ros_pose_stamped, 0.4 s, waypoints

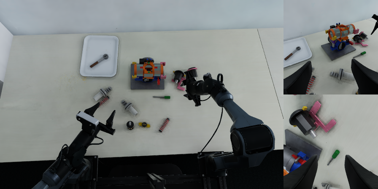R 332 -187 108, 27 27 -93, -89 -30 -34, 43. L 216 174 207, 85 -47 -25, -48 -88 2, 73. Camera -5 42 993, 34 -2 -94, -3 -100 1
right_pose: {position: {x: 0.3318, y: -0.1869, z: 0.1081}, orientation: {x: -0.805, y: 0.561, z: -0.034, w: 0.190}}
right_gripper: {position: 0.0430}
left_pose: {position: {x: 0.2165, y: 0.1745, z: 0.2065}, orientation: {x: 0.767, y: -0.189, z: 0.592, w: 0.159}}
left_gripper: {position: 0.0728}

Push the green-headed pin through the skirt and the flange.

right_pose: {position: {x: 0.3274, y: -0.1540, z: 0.0768}, orientation: {x: -0.684, y: 0.686, z: 0.163, w: 0.186}}
right_gripper: {position: 0.0416}
left_pose: {position: {x: 0.2199, y: 0.1776, z: 0.2099}, orientation: {x: 0.763, y: -0.186, z: 0.600, w: 0.151}}
left_gripper: {position: 0.0733}
